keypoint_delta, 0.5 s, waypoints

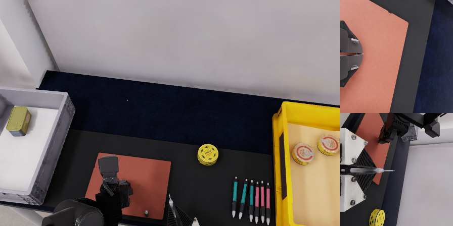R 10 913 255, -34 24 91, 94 0 35, 10. L -167 981 367, -6 78 63, 99 -1 10, 4. Camera 1001, 0 83 55, 100 0 0

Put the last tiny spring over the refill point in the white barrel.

R500500500509500503491500496 L530394529527543410546551390
